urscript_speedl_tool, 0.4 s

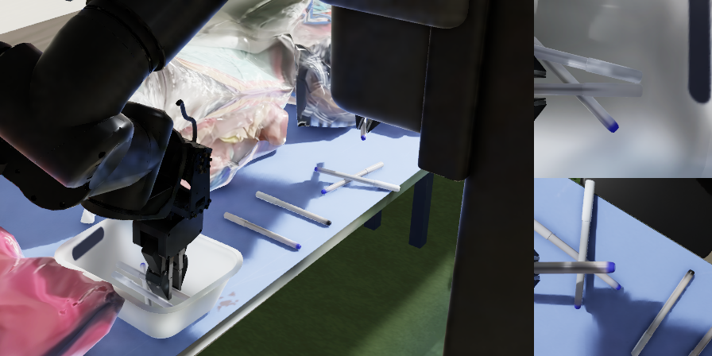R 163 626 1275, -35 93 -13, -93 -33 16, 8. L -134 703 934, -8 100 4, 53 1 85, 16. Camera 724, 0 50 87, 100 0 0

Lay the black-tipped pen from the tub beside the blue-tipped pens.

speedl(in_tool([0.023, 0.016, 0.009, 0.03, 0.02, -1.45]), a=5) # right
rq_move(255) # right
speedl(in_tool([0.001, 0.002, 0.000, -0.02, 0.00, 0.00]), a=5) # left
rq_move(255) # left
